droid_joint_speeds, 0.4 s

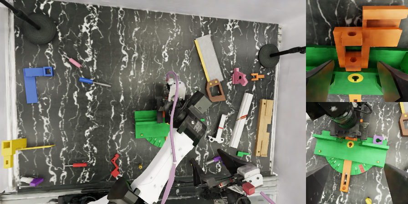R joints 51 69 67 -36 28 27, 263 -82 244, 80 24 -54, 23 -97 -9, 91. L joints -40 142 130 -71 -8 -45, 370 -12 35, 17 1 -99, 9 -100 1, 71. Camera 458 179 723, -6 -18 -98, 2 -98 18

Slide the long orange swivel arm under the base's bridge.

[0.00, 0.00, 0.00, 0.00, 0.00, 0.00, 0.00, 0.00, 0.00, -0.01, 0.00, 0.00, 0.00, 0.22]
